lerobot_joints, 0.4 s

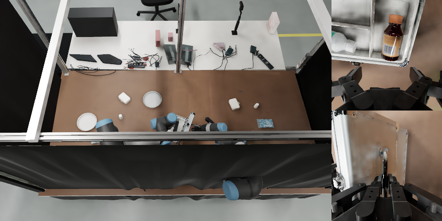R joints -173 -126 148 -135 -52 36, 246 -82 232, 24 65 -72, -26 -68 -69, 10. L joints -250 -104 126 -103 -83 33, 262 158 178, 5 20 -98, -97 24 0, 85. Camera -493 146 2055, 45 0 -89, 1 -100 0
{"right_j1.pos": -173.4, "right_j2.pos": -126.5, "right_j3.pos": 147.9, "right_j4.pos": -135.0, "right_j5.pos": -52.0, "right_j6.pos": 35.6, "right_grip.pos": 12, "left_j1.pos": -250.1, "left_j2.pos": -104.0, "left_j3.pos": 126.4, "left_j4.pos": -102.6, "left_j5.pos": -83.3, "left_j6.pos": 33.4, "left_grip.pos": 100}

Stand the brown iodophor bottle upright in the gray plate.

{"right_j1.pos": -173.4, "right_j2.pos": -126.4, "right_j3.pos": 147.9, "right_j4.pos": -135.0, "right_j5.pos": -52.0, "right_j6.pos": 35.6, "right_grip.pos": 0, "left_j1.pos": -255.1, "left_j2.pos": -102.8, "left_j3.pos": 127.7, "left_j4.pos": -104.3, "left_j5.pos": -82.3, "left_j6.pos": 35.2, "left_grip.pos": 100}
